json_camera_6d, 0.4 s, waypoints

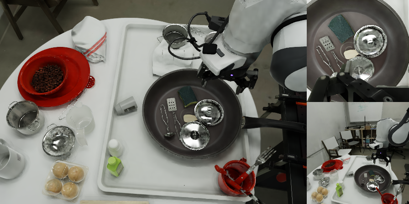R 189 -37 708, 0 45 89, 97 22 -11, 89. Camera 785, -1 -45 -89
{"arm": {"position": [0.189, -0.037, 0.708], "rotation": [0.246, -0.867, 0.434, 0.969, 0.221, -0.107], "gripper": 0.089}}

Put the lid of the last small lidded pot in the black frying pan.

{"arm": {"position": [0.186, -0.038, 0.705], "rotation": [0.241, -0.866, 0.439, 0.971, 0.215, -0.109], "gripper": 0.088}}
